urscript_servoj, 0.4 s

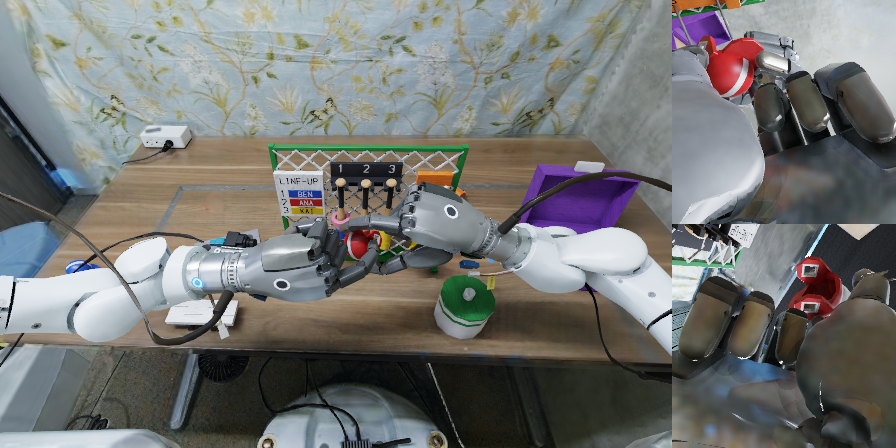R joints -59 -42 -11 -103 -76 59 -43, 351 -9 238, 23 83 -51, -28 -45 -85, 63, tips -62 -124 237, -61 -203 238, -22 -139 139, -2 -145 134, 13 -153 126. L joints -5 76 112 -120 115 41 46, 353 4 244, 78 -61 -13, -46 -70 55, 43, tips -55 145 219, -57 203 220, -21 151 135, -3 156 125, 14 163 110. Camera 24 20 630, 69 2 -73, 1 -100 -2
servoj([-1.0213, -0.7398, -0.1907, -1.8015, -1.3183, 1.0229, -0.7497]) # right
rq_move(83) # right
set_thumb([-0.062, -0.124, 0.237]) # right
set_index([-0.061, -0.203, 0.238]) # right
set_middle([-0.022, -0.139, 0.139]) # right
set_ring([-0.002, -0.145, 0.134]) # right
set_little([0.013, -0.153, 0.126]) # right
servoj([-0.0829, 1.3198, 1.9599, -2.0955, 2.0038, 0.7215, 0.8078]) # left
rq_move(139) # left
set_thumb([-0.055, 0.145, 0.219]) # left
set_index([-0.057, 0.203, 0.220]) # left
set_middle([-0.021, 0.151, 0.135]) # left
set_ring([-0.003, 0.156, 0.125]) # left
set_little([0.014, 0.163, 0.110]) # left

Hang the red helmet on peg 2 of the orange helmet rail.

servoj([-1.0120, -0.7355, -0.1969, -1.7904, -1.3268, 1.0234, -0.7566]) # right
rq_move(197) # right
set_thumb([-0.057, -0.134, 0.236]) # right
set_index([-0.056, -0.191, 0.238]) # right
servoj([-0.0823, 1.3193, 1.9596, -2.0946, 2.0045, 0.7227, 0.8076]) # left
rq_move(255) # left
set_thumb([-0.055, 0.144, 0.219]) # left
set_index([-0.057, 0.202, 0.220]) # left
